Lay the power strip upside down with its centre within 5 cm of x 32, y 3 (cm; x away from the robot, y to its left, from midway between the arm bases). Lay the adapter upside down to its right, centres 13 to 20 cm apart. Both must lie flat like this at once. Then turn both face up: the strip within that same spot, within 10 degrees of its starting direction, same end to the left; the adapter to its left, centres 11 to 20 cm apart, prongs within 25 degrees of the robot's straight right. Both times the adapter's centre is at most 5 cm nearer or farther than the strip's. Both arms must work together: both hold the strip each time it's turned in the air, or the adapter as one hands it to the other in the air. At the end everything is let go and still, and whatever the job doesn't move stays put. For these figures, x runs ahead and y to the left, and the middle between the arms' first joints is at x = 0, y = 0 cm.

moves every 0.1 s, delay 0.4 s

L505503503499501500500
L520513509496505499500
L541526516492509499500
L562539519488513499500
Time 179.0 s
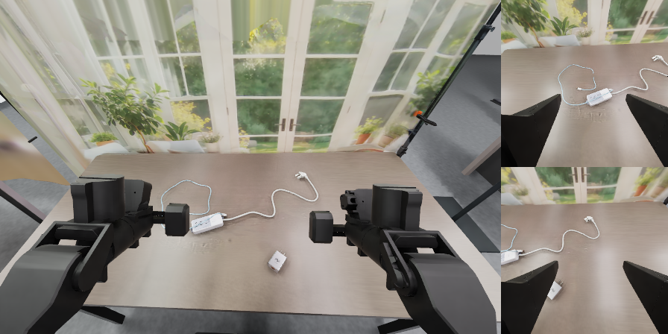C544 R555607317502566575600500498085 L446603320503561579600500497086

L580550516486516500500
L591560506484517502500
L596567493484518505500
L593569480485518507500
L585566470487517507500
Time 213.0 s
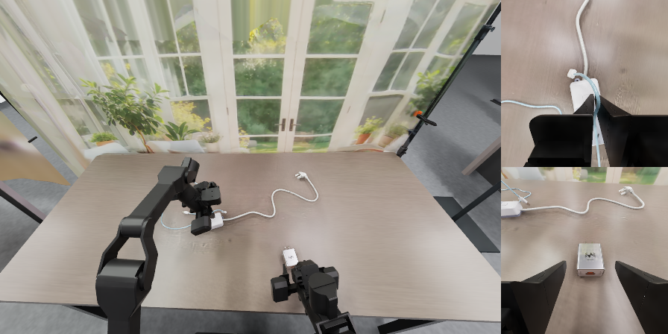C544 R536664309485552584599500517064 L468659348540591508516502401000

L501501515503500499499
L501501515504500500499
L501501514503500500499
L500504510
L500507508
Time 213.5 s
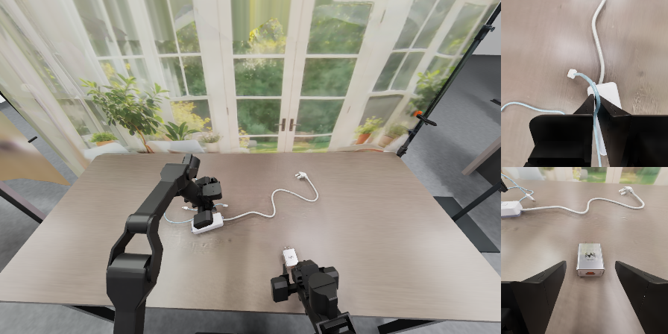C544 R536664309485552584599500517064 L468660356541590513517507402000

L500506504500500500540
L500505501499500500540
L498500500500500500540
L496497500501500500540
L493495499501500500524
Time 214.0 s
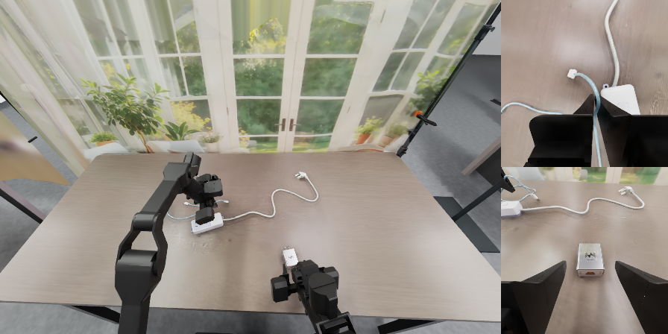C544 R536664309485552584599500517064 L468662361541590516517509402005

L489493499501500500513
L490495496500499500500
L493497494499498500500
L498500491498497500500
L500503490497496500500
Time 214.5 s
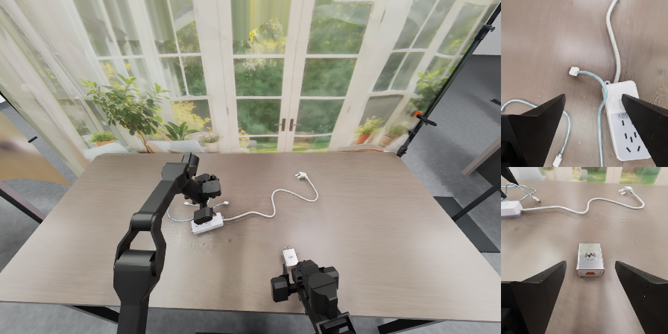C544 R536664309485552584599500517064 L465661361541590517517510402074

L500503491497496500500
L501503492498497500500
L501502493498497500500
L501502494499497500500
L501502494499498500500
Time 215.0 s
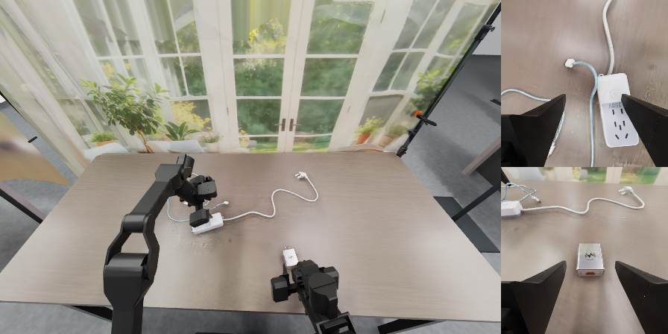C544 R536664309485552584599500517064 L463661357540590516522507403073

L500501494499498500500
L500501495498498500500
L500501496
L500502496499498500500
L500502495499498500500
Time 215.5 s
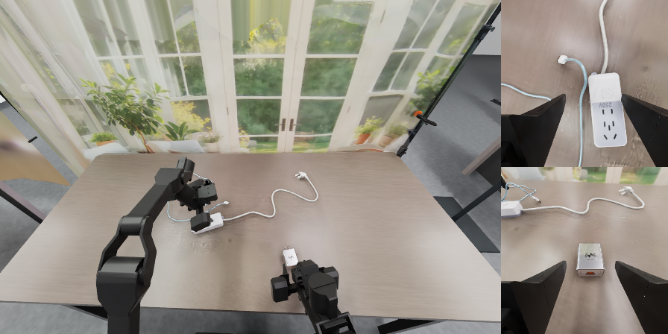C544 R536664309485552584599500517064 L464662354539591515526505404073

L501502495499498500500
L501501497
L500500497499498500500
L501500496
L501502495498498500500
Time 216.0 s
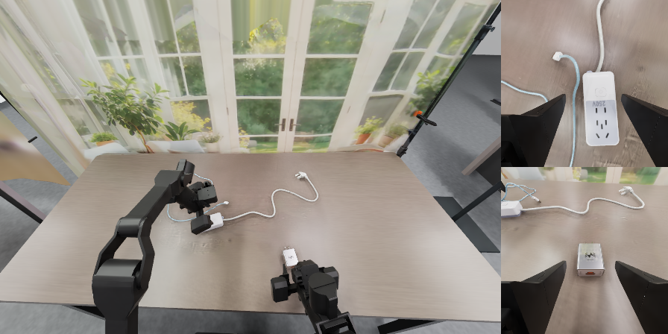C544 R536664309485552584599500517064 L464662351539591515529503404073

L500501497
L500501497
L500501497499499500500
L500501498
hold
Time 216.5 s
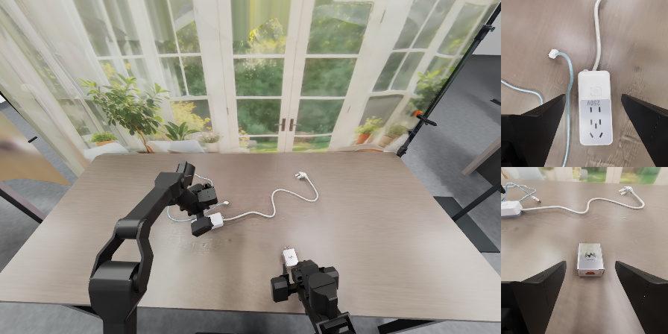C544 R536664309485552584599500517064 L464663350538591514532501405073

hold
hold
hold
hold
hold
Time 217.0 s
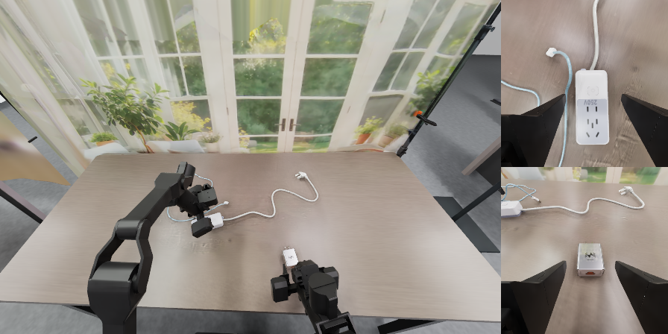C544 R536664309485552584599500517064 L464663349538591513533500406073

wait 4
L501501496500500500491
L504501492501500500491
L505502490
L506501492
L508504497500499500500
L509507502
L506504503
L503503504
L502502508500499500500
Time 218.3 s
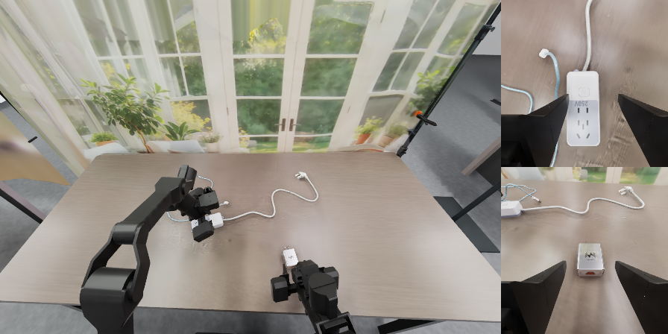C544 R536664309485552584599500517064 L466663345538591515533501406065

L501503509
L500502509
L499501508
L499504505
L500506502
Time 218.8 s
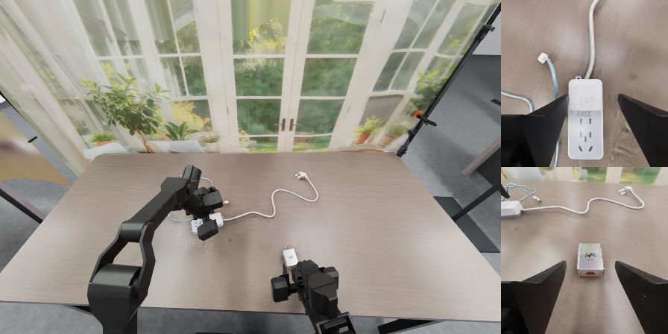C544 R536664309485552584599500517064 L468665348538591515535501406065

L500507501
L500507500
L501505500
L500504500
L500505500
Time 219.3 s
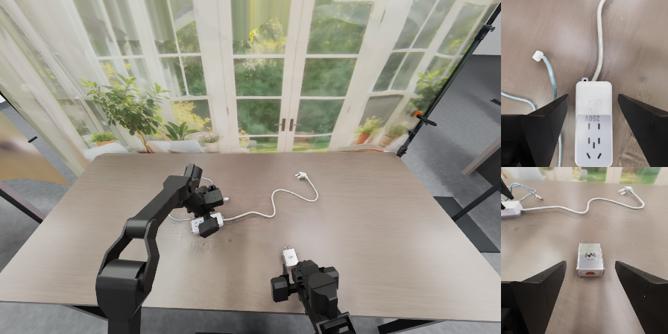C544 R536664309485552584599500517064 L468666351538591515535501406065

L500506499
L500506499
L500506500
L500505500
L500503499
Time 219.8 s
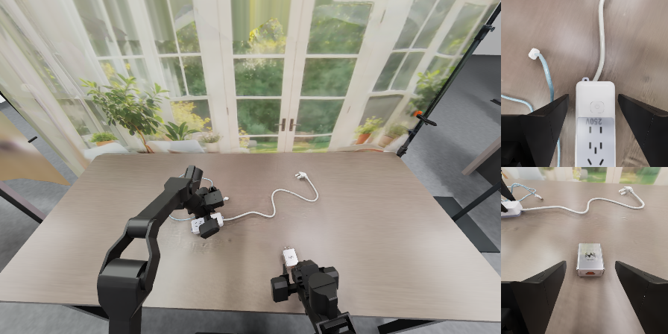C544 R536664309485552584599500517064 L468669351538591515535501406065

L500505499
L500505500
L500505500
L500505499
L500503499
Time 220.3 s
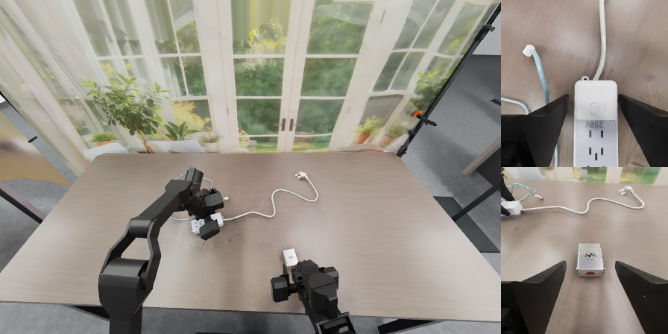C544 R536664309485552584599500517064 L468671351538591515535501406065

L500502500
L500502499
hold
hold
hold
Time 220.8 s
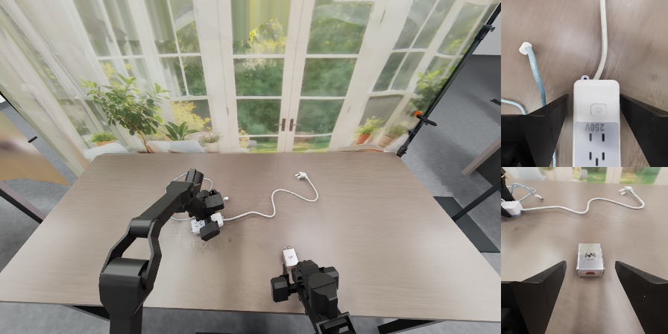C544 R536664309485552584599500517064 L468672351538591515535501406065

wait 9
L500500500500500500469
L500499500500500500469
L500499500500500500483
L501499501500500500488
L499500501500500501488
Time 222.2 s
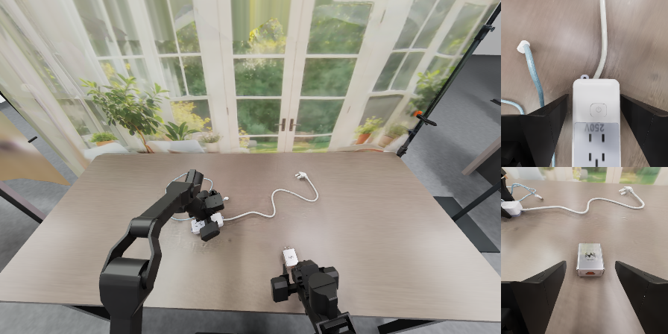C544 R536664309485552584599500517064 L468673351538591515535501406058

L500500500500500500488
hold
hold
hold
hold
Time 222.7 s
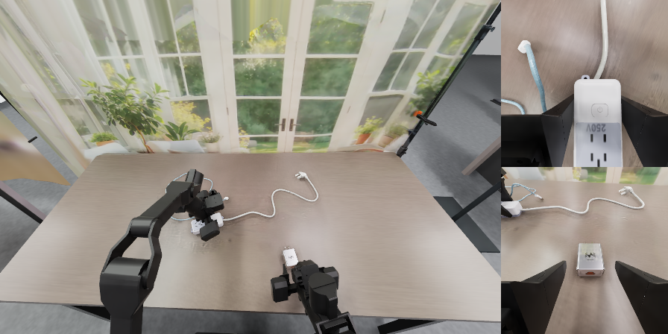C544 R536664309485552584599500517064 L468673351537592515535501406046

L501499496
L503497492
L505496489500496499490
L506494488500493498490
L506494488501491497490
L506494488501491497490
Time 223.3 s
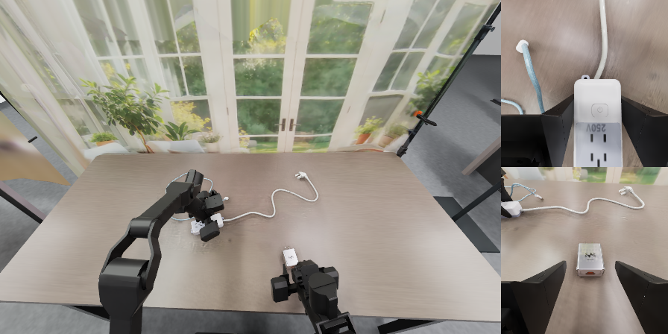C544 R536664309485552584599500517064 L468672349538592514535501406046

L506494489501488496490
L506493490501486495490
L506493489501485494490
L506492489501485493490
L506493489501485492490
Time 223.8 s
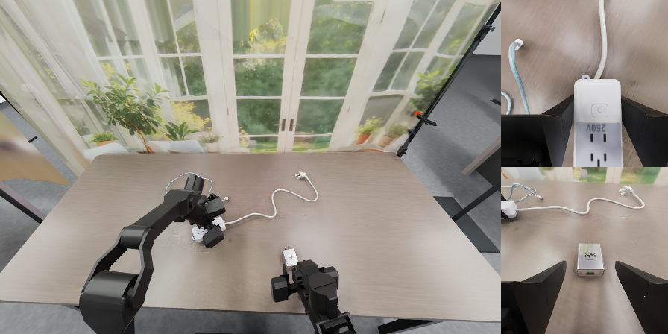C544 R536664309485552584599500517064 L471670344538590521547500412046

L505493489501485492490
L506492489500486491490
L506491489500486491490
R498498499500500502500 L506492489500486490490
R497496498500501505500 L506493489501487490490
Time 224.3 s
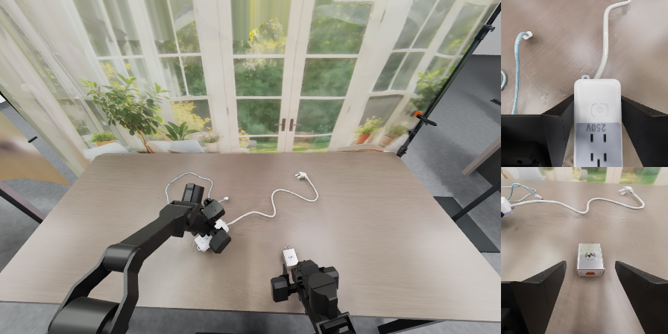C544 R536664309485552584599500517064 L474666339541585533568496427046

R494492497500501509500 L506493489500487489490
R492490496500501513500 L506493488500487489490
R491489496500501514500 L506493488499488489490
R491490495500502515500 L507493488499489488490
R490489495500501516500 L506492489499489487490
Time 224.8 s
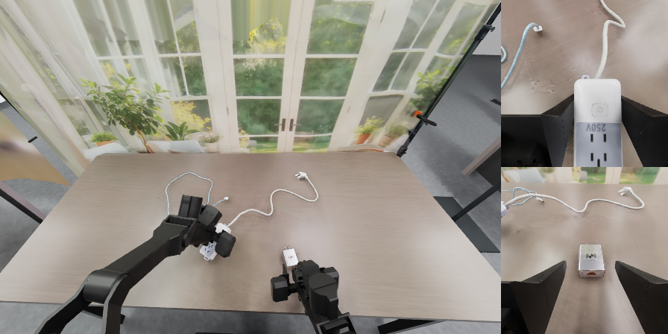C544 R535663309484551585599504516064 L477662333544578544582484446046

R489490495500501516500 L506492489499489487490
R489490495499501516500 L506492489499489487490
R489490495499501516500 L506492489499490487490
R489490495499500517500 L506492489499491486490
R488491494498499518500 L506493489499491485490
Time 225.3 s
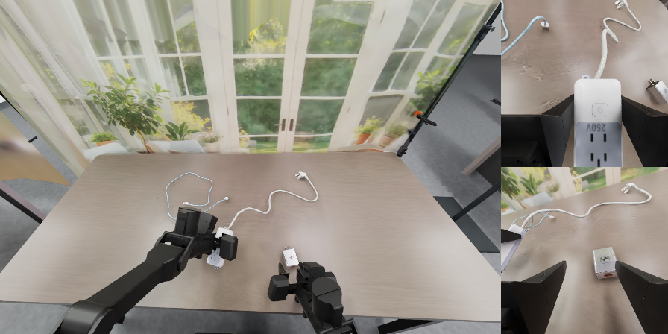C544 R530658307474545585595529513064 L480658328549569554587467464046

R489491494498500518500 L506492489498491485490
R489492494497500518500 L506491489498492485490
R488492494497499518500 L506492489497493485490
R488491494497498518500 L506494488497493485490
R487492494496498518500 L506492488497493484490
